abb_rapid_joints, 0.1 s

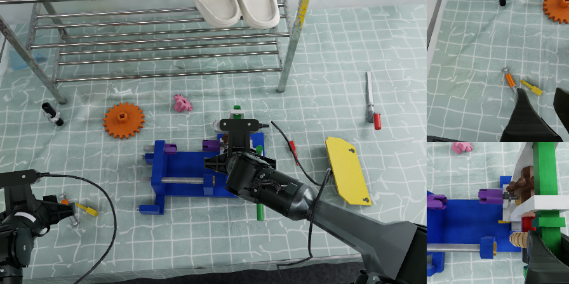R joints 55 90 -74 -29 61 68, 294 -64 173, 49 -3 -87, -6 -100 0, 16. L joints 12 42 -42 0 55 0, 206 333 203, 56 16 -81, 13 -99 -11, 33. Camera -8 -1 899, 43 -1 -90, -5 -100 -1
T_ROB_R: MoveAbsJ [54.5,90.4,-73.8,-28.8,61.1,67.7], vmax, fine, tool0;
T_ROB_R: g_MoveTo 15.9;
T_ROB_L: MoveAbsJ [11.8,42.2,-41.7,0.3,54.9,0.0], vmax, fine, tool0;
T_ROB_L: g_MoveTo 32.8;

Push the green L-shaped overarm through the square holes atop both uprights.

T_ROB_R: MoveAbsJ [53.6,90.9,-74.5,-29.0,60.4,67.1], vmax, fine, tool0;
T_ROB_R: g_MoveTo 0.0;
T_ROB_L: g_MoveTo 33.2;
